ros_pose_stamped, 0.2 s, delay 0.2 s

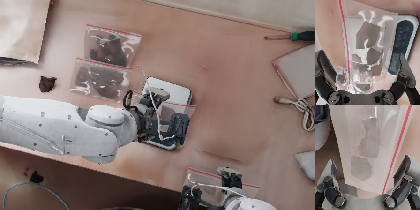R 268 -131 24, 35 20 -92, 93 2 36, 114. L 415 70 70, 51 -36 -78, -84 0 -55, 116. Camera 131 0 1043, 30 8 -95, 25 -97 0
right_pose: {position: {x: 0.2684, y: -0.1306, z: 0.0242}, orientation: {x: 0.674, y: 0.710, z: 0.194, w: 0.059}}
right_gripper: {position: 0.1140}
left_pose: {position: {x: 0.4145, y: 0.0700, z: 0.0696}, orientation: {x: -0.628, y: 0.705, z: -0.321, w: 0.075}}
left_gripper: {position: 0.1156}

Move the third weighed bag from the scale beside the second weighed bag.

right_pose: {position: {x: 0.2697, y: -0.1308, z: 0.0223}, orientation: {x: 0.649, y: 0.708, z: 0.270, w: 0.074}}
right_gripper: {position: 0.1141}
left_pose: {position: {x: 0.4207, y: 0.0693, z: 0.0593}, orientation: {x: -0.626, y: 0.706, z: -0.322, w: 0.076}}
left_gripper: {position: 0.1183}
